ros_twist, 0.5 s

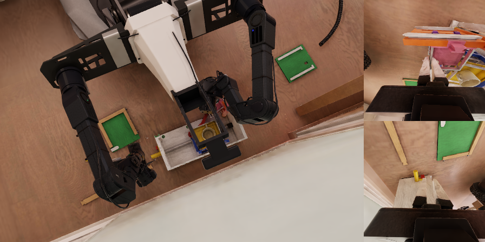R 199 -243 152, -20 11 -97, -97 9 21, 13. L 101 108 151, 2 0 -100, 99 16 2, 4. Camera 328 -115 1494, -13 6 -99, 42 91 0

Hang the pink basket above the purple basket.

right_twist: {linear: {x: 0.000, y: 0.000, z: 0.000}, angular: {x: 0.00, y: 0.00, z: 0.00}}
right_gripper: {position: 0.014}
left_twist: {linear: {x: 0.000, y: 0.000, z: -0.023}, angular: {x: 0.00, y: 0.00, z: 0.00}}
left_gripper: {position: 0.000}
